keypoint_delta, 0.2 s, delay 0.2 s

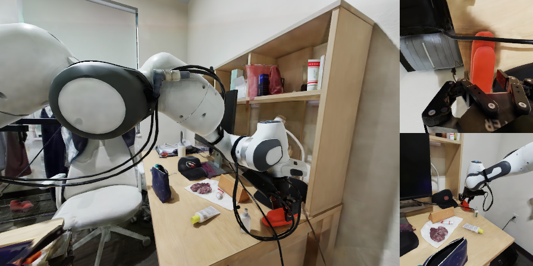R 310 356 483, 25 97 6, -23 0 97, 58. Camera 394, 0 14 99, 100 -3 0

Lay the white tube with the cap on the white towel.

R491455500500500500501500500
